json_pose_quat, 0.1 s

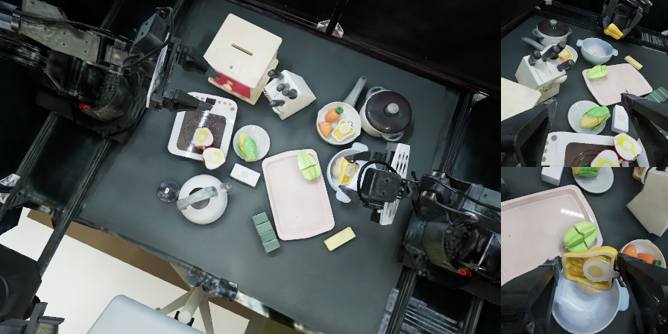R 34 -151 147, 5 69 -72, 94 22 27, 56. L 66 173 205, 18 -94 -30, -94 -25 22, 66. Camera -120 8 721, 14 6 -99, 40 -92 0
{"right": {"position": [0.034, -0.151, 0.147], "rotation": [0.196, -0.539, -0.755, -0.317], "gripper": 0.056}, "left": {"position": [0.066, 0.173, 0.205], "rotation": [0.427, 0.677, -0.439, 0.409], "gripper": 0.066}}

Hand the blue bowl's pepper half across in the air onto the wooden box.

{"right": {"position": [0.021, -0.130, 0.161], "rotation": [0.226, -0.480, -0.753, -0.388], "gripper": 0.053}, "left": {"position": [0.059, 0.161, 0.208], "rotation": [0.447, 0.673, -0.438, 0.394]}}
